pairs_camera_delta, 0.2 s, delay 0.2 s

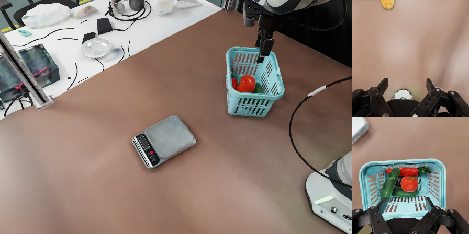R 304 -232 826, -2 60 80, 15 -79 59, 88. L -639 232 149, 8 64 76, 62 -63 47, 88. Camera 739, 0 -60 -80

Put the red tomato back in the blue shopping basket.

R: position x=+1 y=-2 z=+1 rotation rx=+0.0 ry=+0.7 rz=+0.0 grip=+1
